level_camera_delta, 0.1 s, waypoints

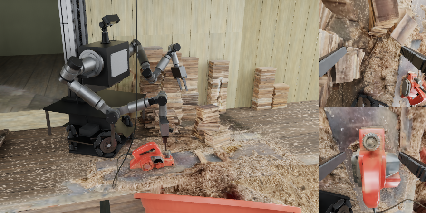R 29 811 1565, 5 100 2, 9 2 -100, 92. L 177 622 2080, 30 95 -11, 33 -21 -92, 92. Camera 951, 0 34 94, 100 0 0

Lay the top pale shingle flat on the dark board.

R384498488498499515500 L500500500500500500500
